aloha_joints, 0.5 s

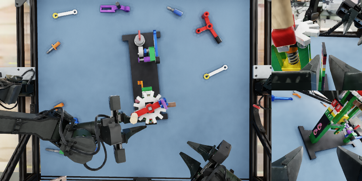R joints 56 111 75 -57 65 61, -196 -143 149, 53 75 -40, 82 -31 49, 49. L joints -23 98 47 33 -27 -7, -108 0 179, 9 -96 -25, -100 -9 -1, 14. Camera 4 2 697, -2 3 -100, 0 -100 -3
[-0.395, 1.708, 0.815, 0.585, -0.469, -0.125, 0.17, 0.976, 1.942, 1.309, -0.997, 1.141, 1.060, 0.61]

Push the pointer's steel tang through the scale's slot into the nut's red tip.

[-0.439, 1.548, 0.793, 0.439, -0.514, -0.146, 0.16, 0.976, 1.942, 1.309, -0.997, 1.141, 1.060, 0.62]
